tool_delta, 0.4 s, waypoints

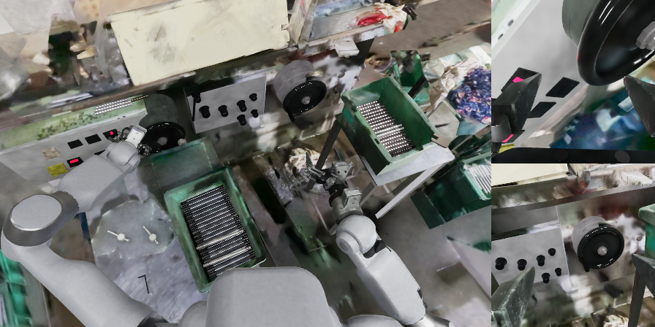R 233 917 505, -16 24 96, 99 0 17, 88. L -422 1112 663, -16 73 66, 84 46 -30, 76. Camera 1129, 0 89 45, 100 0 0

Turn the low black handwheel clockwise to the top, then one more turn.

L494505543501500495484
